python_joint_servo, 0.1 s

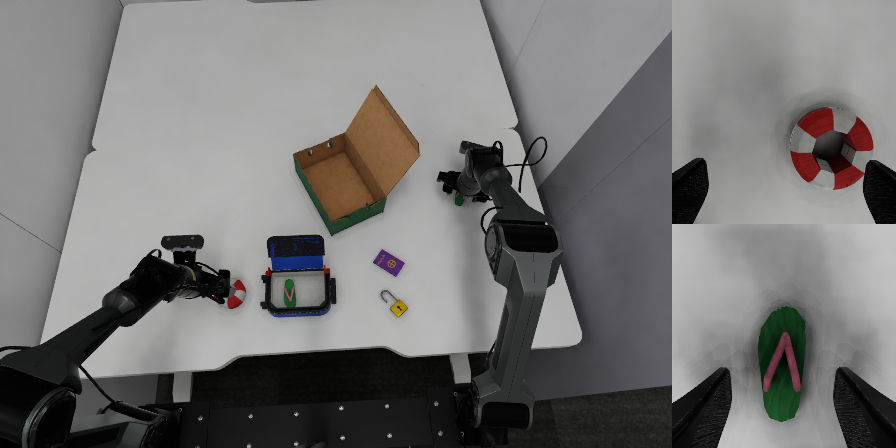R joints -5 132 -98 -8 47 22, 498 -374 24, 22 -10 -97, -39 -92 1, 56. L joints -19 84 -40 10 35 -24, 268 235 90, 26 -1 -97, -5 -100 0, 90. Camera -21 -36 939, 44 -2 -90, -5 -100 -1
right.servo_j([-0.091, 2.310, -1.717, -0.133, 0.812, 0.380])
right.gripper.move(0.056)
left.servo_j([-0.329, 1.461, -0.694, 0.179, 0.608, -0.416])
left.gripper.move(0.090)

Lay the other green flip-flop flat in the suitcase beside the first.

right.servo_j([-0.098, 2.325, -1.723, -0.122, 0.786, 0.368])
right.gripper.move(0.054)
